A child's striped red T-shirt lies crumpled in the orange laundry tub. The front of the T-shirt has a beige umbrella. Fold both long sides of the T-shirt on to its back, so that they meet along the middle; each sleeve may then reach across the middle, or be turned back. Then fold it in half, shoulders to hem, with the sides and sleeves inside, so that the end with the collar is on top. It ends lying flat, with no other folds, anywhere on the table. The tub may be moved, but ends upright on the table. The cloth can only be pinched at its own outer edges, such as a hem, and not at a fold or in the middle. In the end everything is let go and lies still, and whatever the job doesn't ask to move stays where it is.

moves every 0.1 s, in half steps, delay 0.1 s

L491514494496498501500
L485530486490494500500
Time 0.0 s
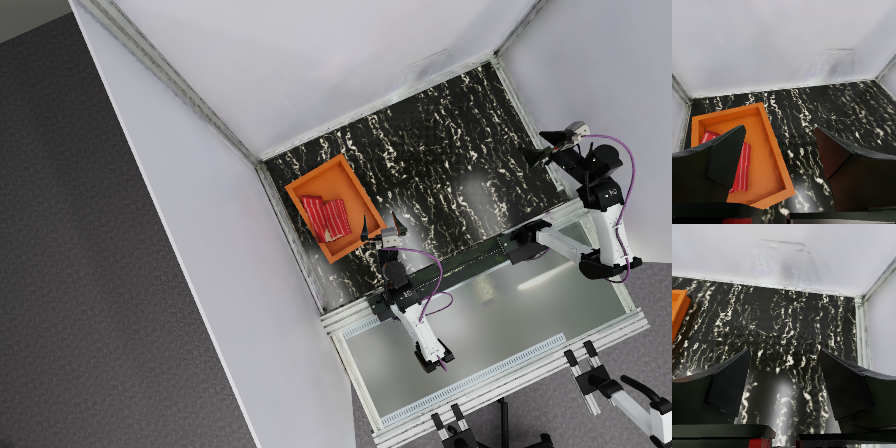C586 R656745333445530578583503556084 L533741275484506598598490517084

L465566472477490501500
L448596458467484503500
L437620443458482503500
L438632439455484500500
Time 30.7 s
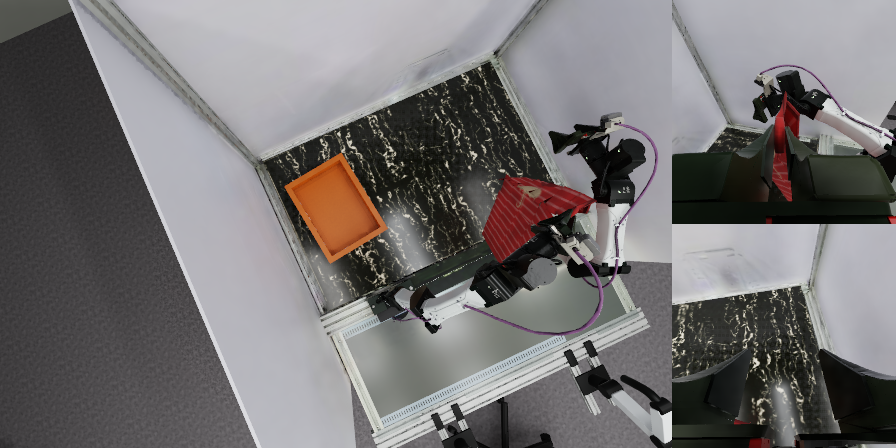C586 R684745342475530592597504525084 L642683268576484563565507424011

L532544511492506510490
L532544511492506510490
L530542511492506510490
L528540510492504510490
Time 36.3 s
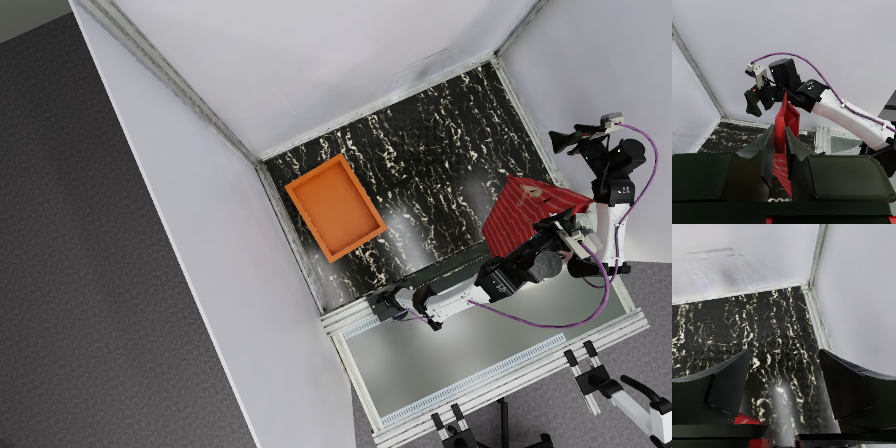C586 R684745342475530592597504525084 L647689269578490562562508422011

hold
hold
hold
hold
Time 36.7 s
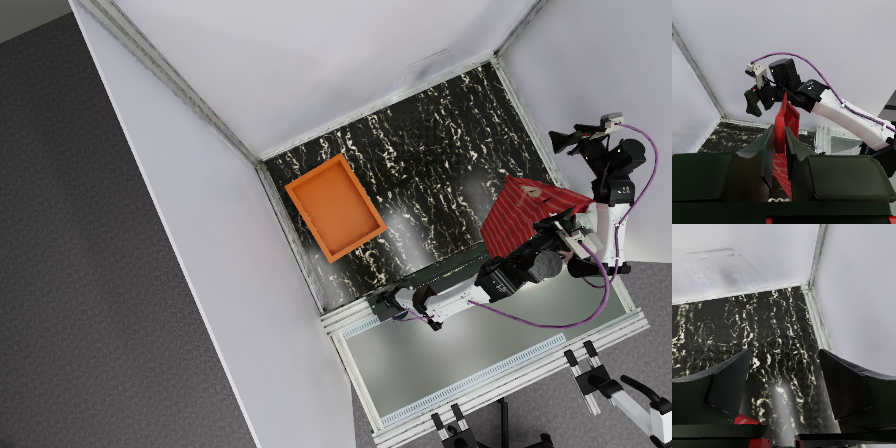C586 R684745342475530592597504525084 L647689269578490562562508422011

hold
hold
hold
hold
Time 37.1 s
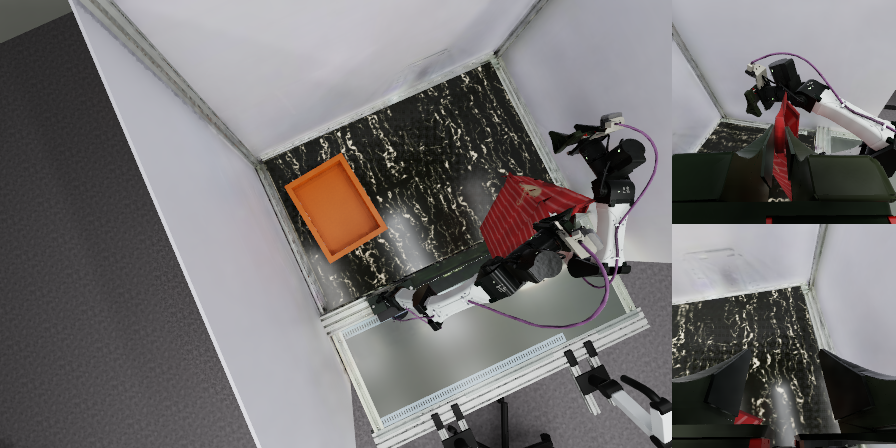C586 R684745342475530592597504525084 L647689269578490562562508422011

hold
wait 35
L498504502503506503490
L493508505508512508490
L487516512519528516490
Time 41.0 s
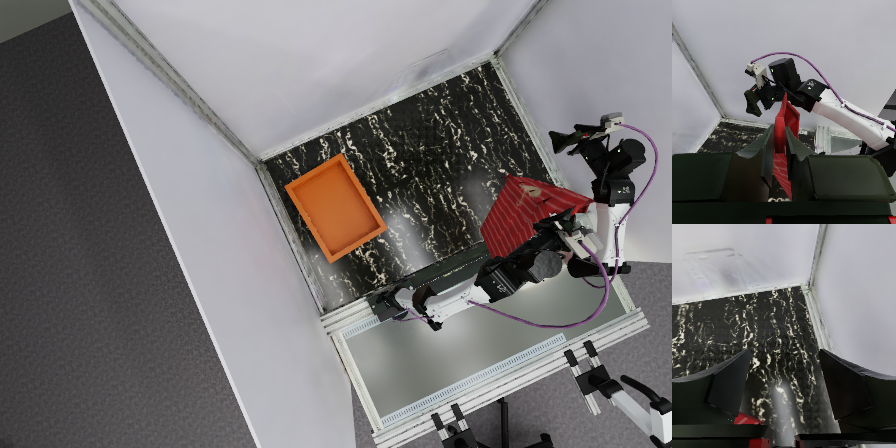C586 R684745342475530592597504525084 L647690269579492561561508421011

L482518517530540523490
L477532522533550528490
L477546522534558530490
L471568530523550526490
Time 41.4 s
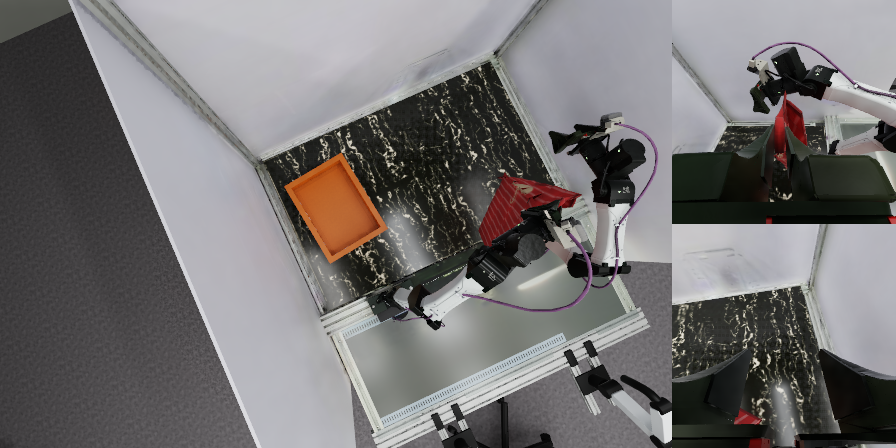C586 R684745342475530592597504525084 L641694275586495551551521417011

L465582539514540519490
L459594548501526513490
L453594555494514507490
L447594564489506502490
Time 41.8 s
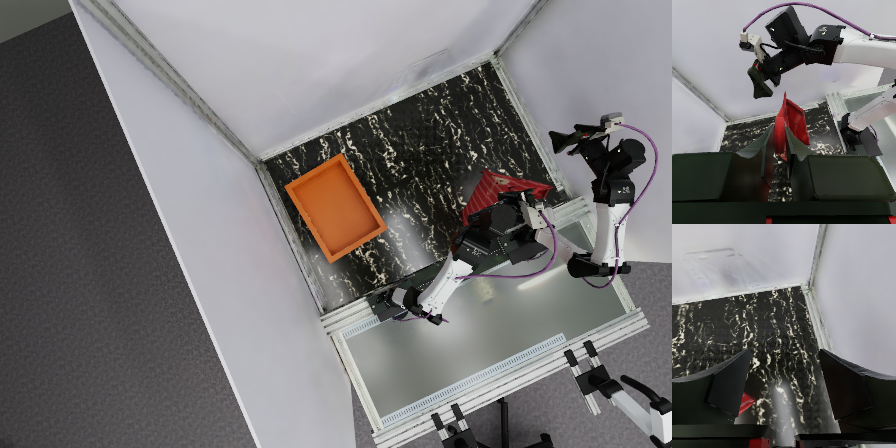C586 R684745342475530592597504525084 L633709285592503539537528411011

L444594570486500499490
L441596573482498496490
L441598573479496495490
L441604571473492492490
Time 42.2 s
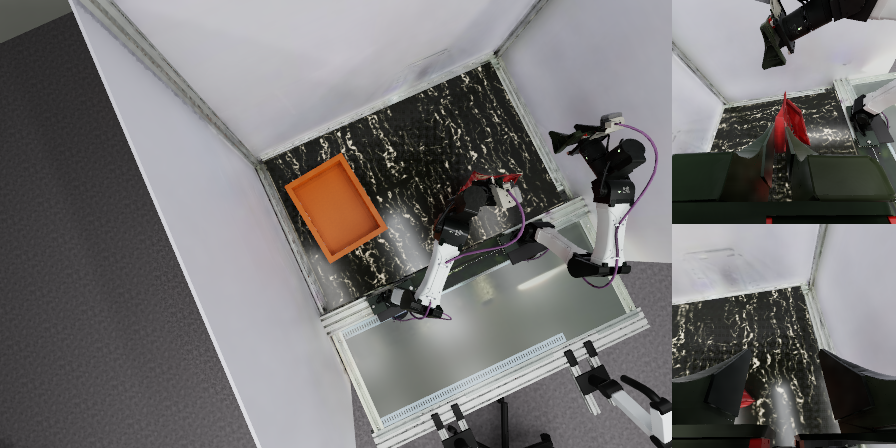C586 R684745342475530592597504525084 L622725298590507543541522411011

L441614573467490491490
L442632577459488489490
L439642581456486486490
L437652580452484485490
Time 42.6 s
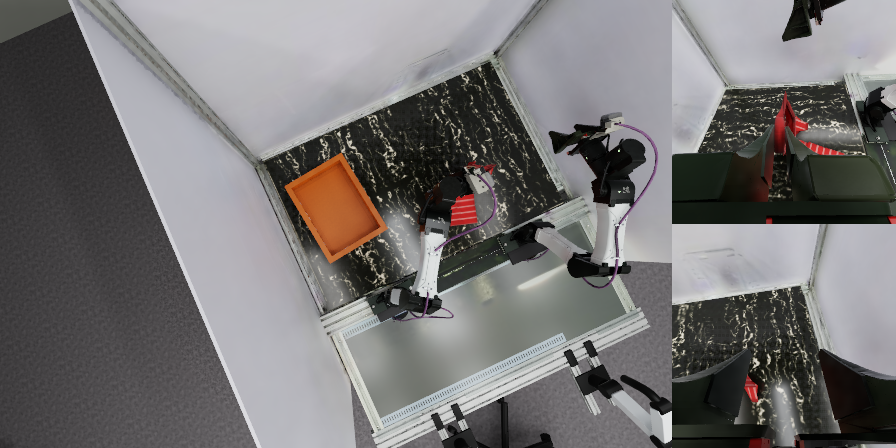C586 R684745342475530592597503525084 L611738308586509550549511413011

L436654578451484483490
L434650576451484483490
L435650574451484481490
L433652571449484479490
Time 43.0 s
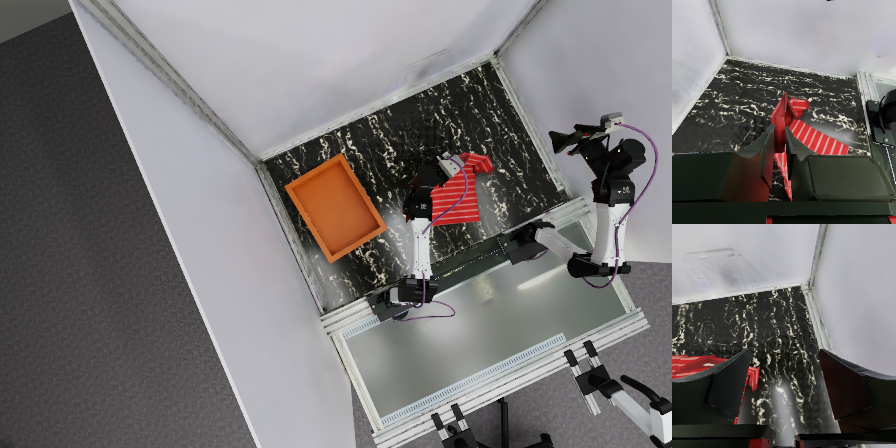C586 R684745342475530592597503525084 L600757320581514557558492419011

L434654567447484478490
L430656567446482476490
L429654562444482475490
L427648562444480473490
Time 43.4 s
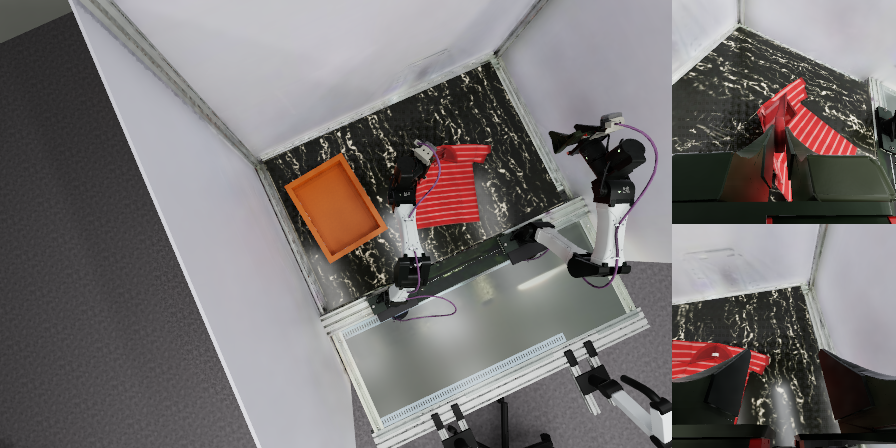C586 R684745342475530592597503525084 L586781332575520563566468432011

L425638563447480472490
L422628565449480472490
L422628565449480470490
L423632563447480470490
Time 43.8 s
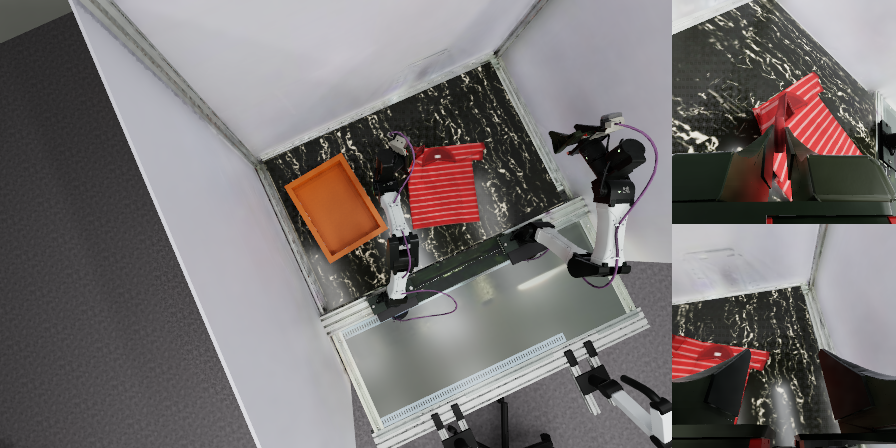C586 R684745342475530592597503525084 L574797342570526567569450448011

L424642555442480467490
L433638545442482467490
L441632534443484469490
L459608518451488473490
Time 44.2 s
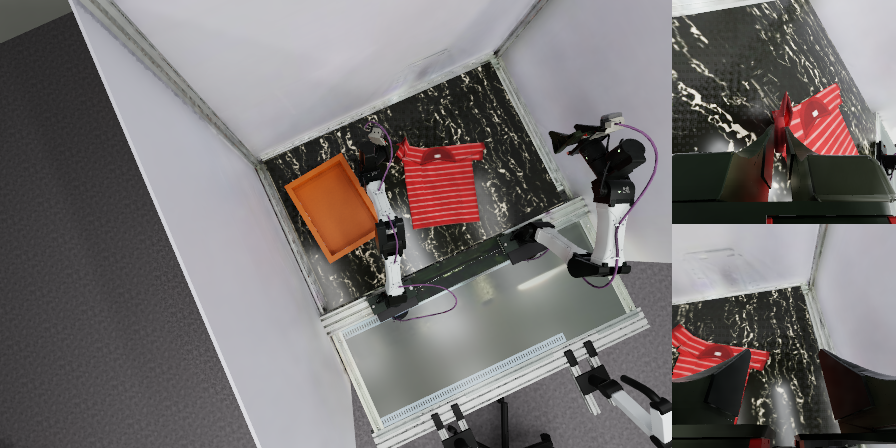C586 R684745342475530592597503525084 L561814354564530570568435466011

L474586507458492476490
L492560492467496483490
L501544488474500486490
L503538484480500489490
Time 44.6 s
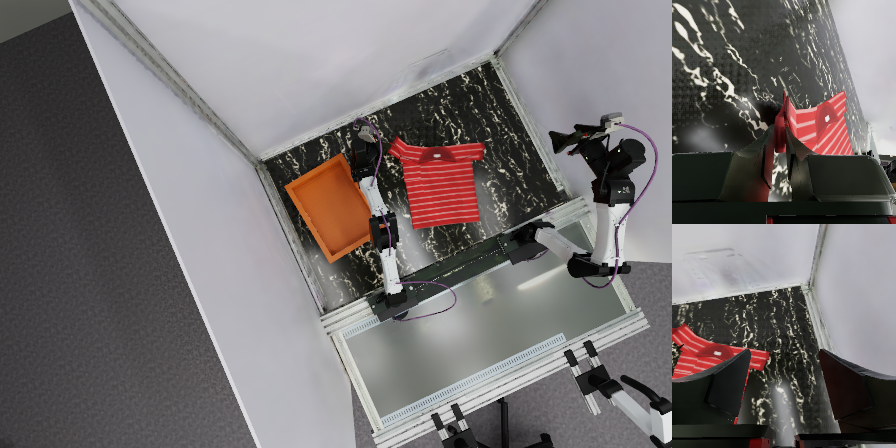C586 R684745342475530592597503525084 L556822357563534570564427478011

L503536486482502490490
L505536487484502490490
L503536486484502490490
L503536486483502492490
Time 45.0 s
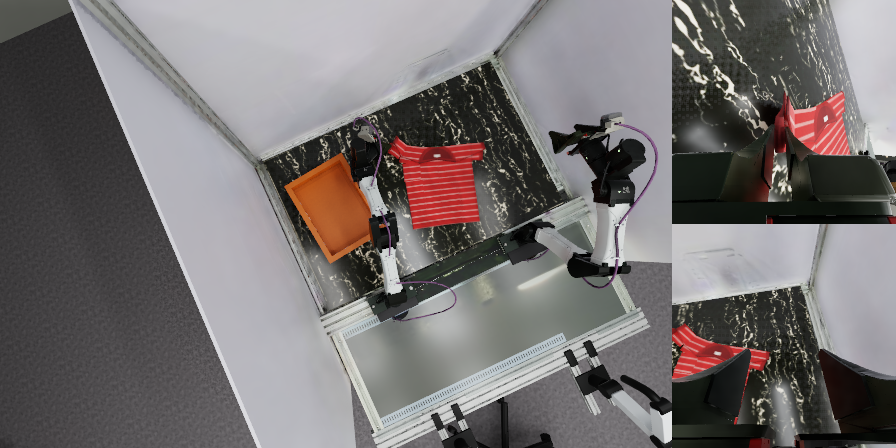C586 R684745342475530592597503525084 L556823357563534570564426479011

L503528488487502493490
L502516490493502496490
L505502495
L504494499
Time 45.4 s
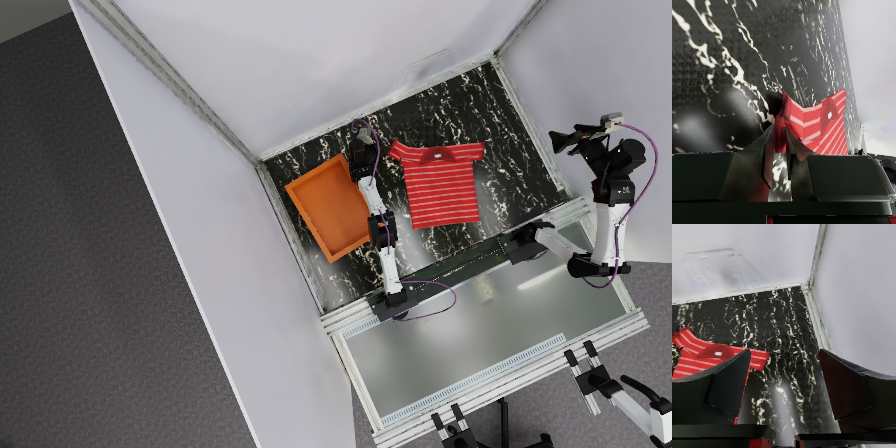C586 R684745342475530592597503525084 L556827355564537567561422484011

L504494501
L504494501
L504494501
L502494500
L502494502
L500496502
L500494502
L500494502
L500496502
L500496502
L498496502
L500496502
L500496502
L500496502
R490514500498494498460 L500496502502500500523
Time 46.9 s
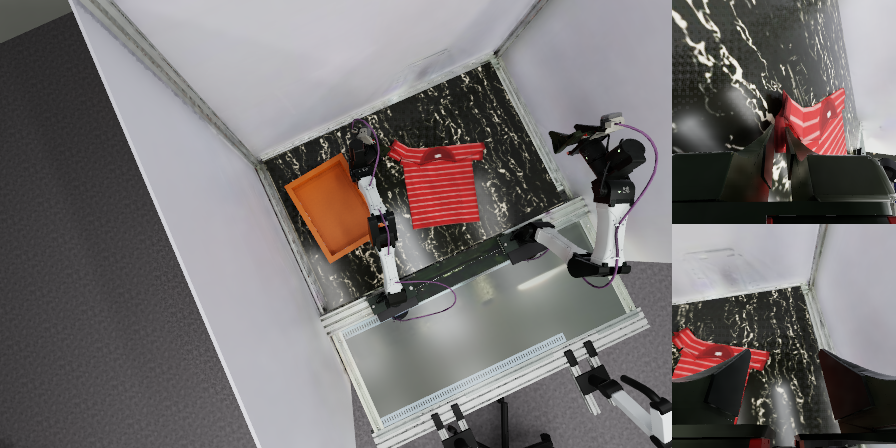C586 R684745342475530592597503525084 L556827355565537567561422484011

R480530500495488497460 L498496502502500500523
R453566498488472491462 L490490492502500500521
R434604500478458487489 L482486482
R408636498473442482493 L467466454501498504500
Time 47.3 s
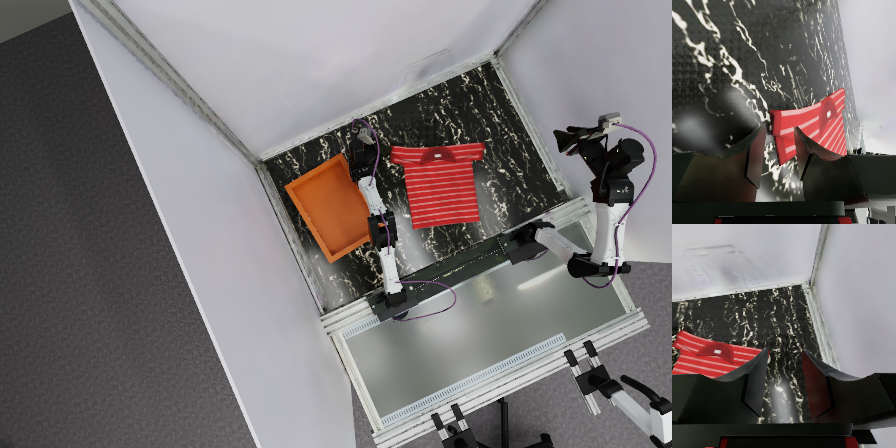C586 R681750342470534589595502531035 L556828355565537566560422484033

R397648496471434481500 L451440432504496509500
R393650491475432484500 L450408409507488522500
R394644489476430487500 L454378404515484534500
R394636489482430490500 L467362401519482545500
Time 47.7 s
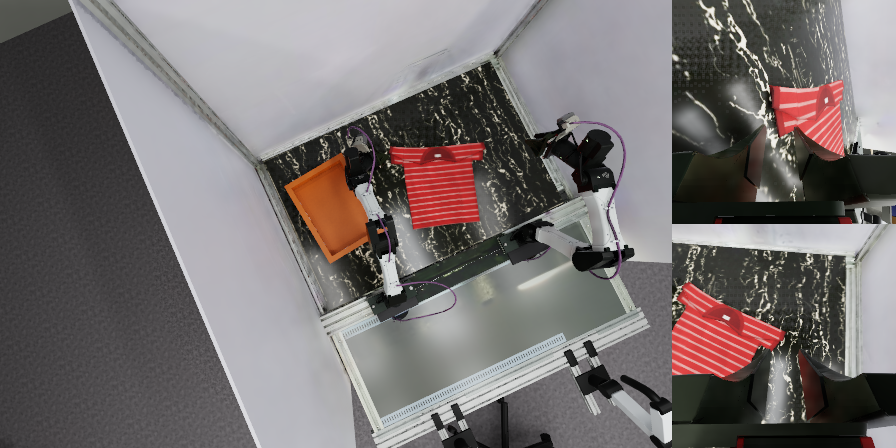C586 R668773342450552570582502557035 L550821341561541568564424489033

R392634489483428492500 L471356408523480552500
R393636485483428494500 L471380399519478555500
R393636483484430499500 L468414384510474556500
R392632480483430502500 L464450367503470554500
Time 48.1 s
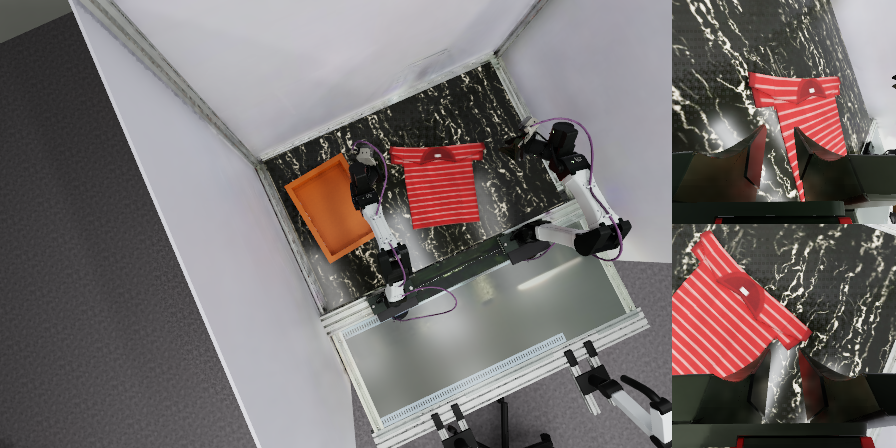C586 R653794343435562545561507579035 L548795326546542578580442484033

R390630478483430504500 L462472355497468553500
R387616475484430509500 L458482347494468554500
R382594478485432511500 L452482344494468554500
R396552487493444515500 L451482342492468554500
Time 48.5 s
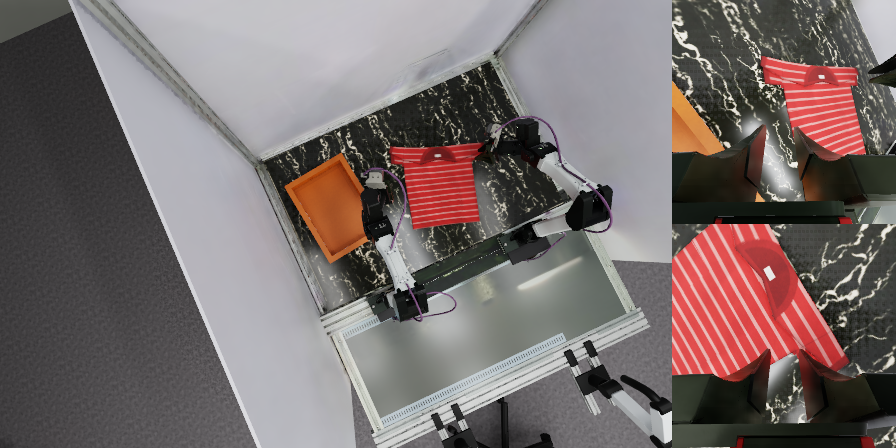C586 R639816341427567515536518592035 L546786303526546585593463492033

R413526487497454516500 L451488340488468553500
R447506480497468514500 L455494343485468550500
R470496477495480511500 L456502345481468547500
R483494476494486509500 L460518373477472538500
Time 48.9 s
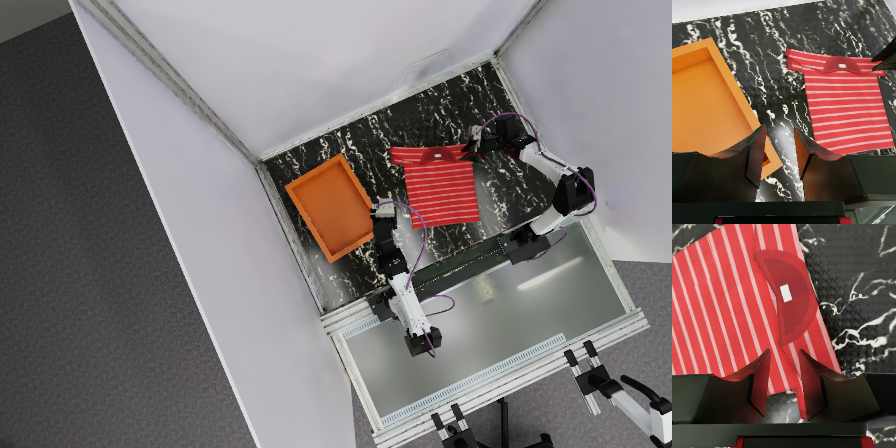C586 R629820343423564504520518596035 L542775281504545589599486503033

R487494475492490507500 L463530398475476529500
R487496475493490505500 L469544438474482517500
R489496475491492504500 L474554461474484509500
R491498477491492504500 L478552477478488505500
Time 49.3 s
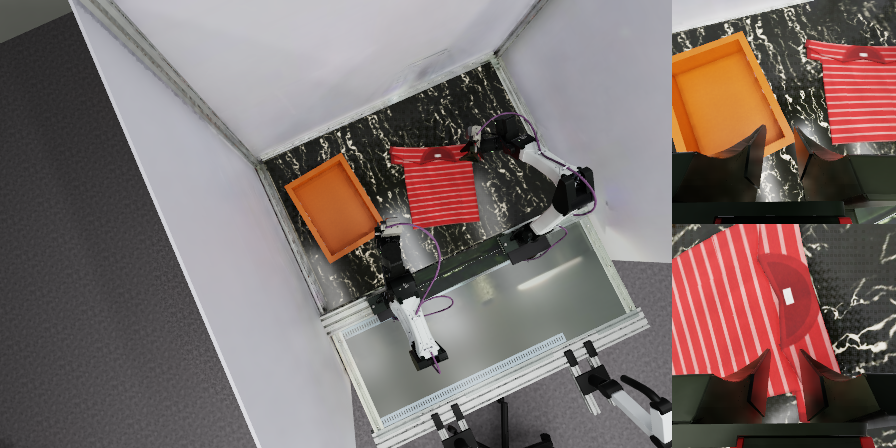C586 R629820342422563503519518597035 L540773270493546588600497509033

R494500482493494503500 L481544484483490504500
R499502487496496501500 L484538488485492503500
R500504492 L486532491487492503500
R501504496 L488528491489494502500
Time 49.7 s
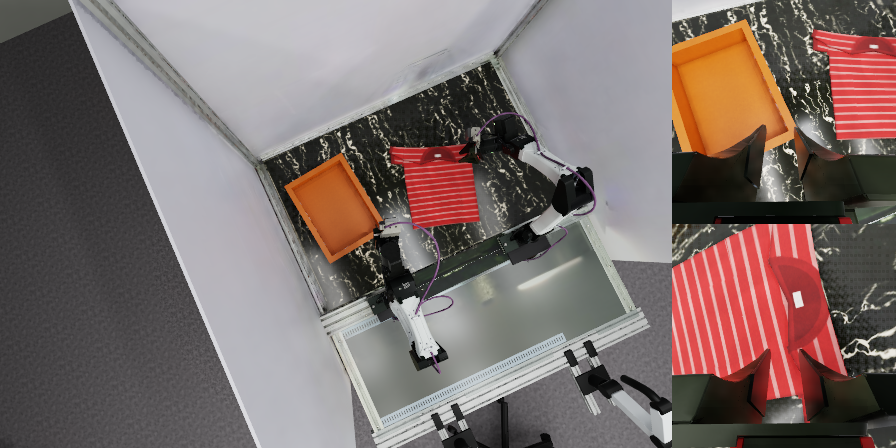C586 R627819340421561499515521597035 L539776269490550586599499512033

L491522494492496500500
L494514499494498499500
L498506502
hold
